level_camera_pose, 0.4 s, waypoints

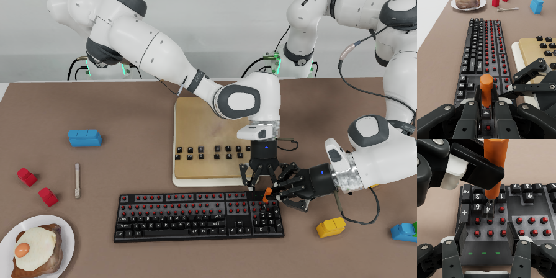R 173 823 395, 3 66 -75, -100 1 -3, 56. L 176 748 365, -84 54 -3, -3 0 100, 14. Camera 876, 2 81 59, 100 -2 0
R543706349503566425400501497056 L544687341416554497497500600014

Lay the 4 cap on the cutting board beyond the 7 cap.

R542702346503568426400500496057 L544684345415553497496500600000
